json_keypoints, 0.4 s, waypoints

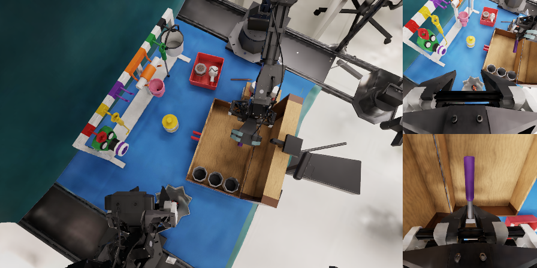R -137 -113 85, 1 -4 -100, 98 20 1, 11. L -1 254 282, 35 -61 -71, -86 -51 1, 59. Camera -118 201 891, 12 -22 -97, -87 -49 0
{"right": {"points": [-138.4, -108.8, 205.4, -152.0, -116.2, 85.4, -121.5, -110.0, 85.6]}, "left": {"points": [-43.6, 327.7, 366.5, -35.2, 234.0, 282.2, 32.7, 274.1, 281.3]}}

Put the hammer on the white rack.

{"right": {"points": [-138.6, -107.1, 216.4, -147.7, -109.1, 96.3, -128.1, -105.3, 96.4]}, "left": {"points": [-43.6, 327.8, 366.4, -35.6, 233.8, 282.1, 33.2, 274.4, 281.2]}}
